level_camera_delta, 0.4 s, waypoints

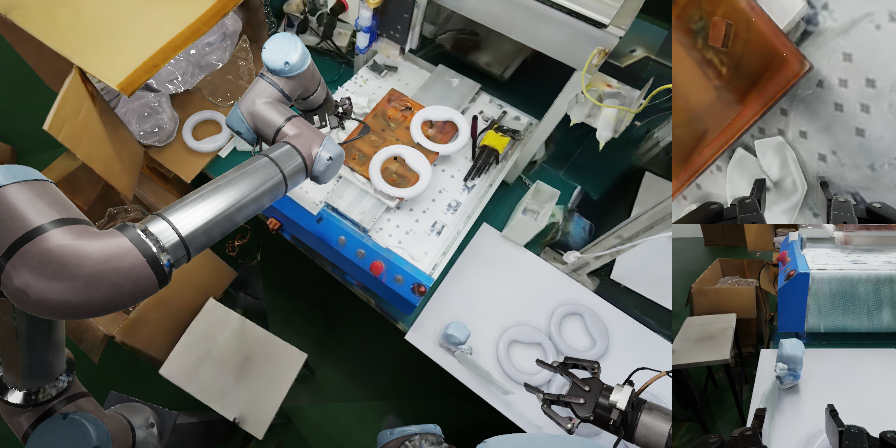R 393 862 57, -64 62 46, 59 0 81, 49. L -10 809 613, 26 94 22, -94 30 -17, 44. Camera 994, 0 91 41, 100 0 0

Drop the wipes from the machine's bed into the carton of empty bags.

R500500500500500500499 L500507500500500500499
